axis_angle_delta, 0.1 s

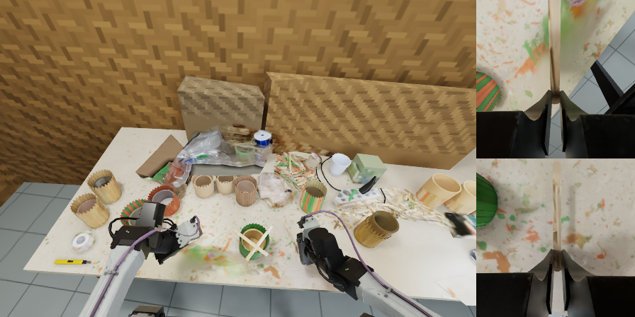R 254 -163 77, 68 27 -69, 33 -94 -4, 9. L 204 280 132, 28 -33 -90, -87 -48 -9, 10. Camera -43 65 870, 68 1 -73, 4 -100 2

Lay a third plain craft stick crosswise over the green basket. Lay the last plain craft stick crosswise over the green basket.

right position: 2.2 3.1 2.6; rotation: 0.01 -0.09 1.00 11.5; gripper: 0.0
left position: 0.4 -3.4 2.8; rotation: -0.21 0.22 0.95 7.3; gripper: 0.0
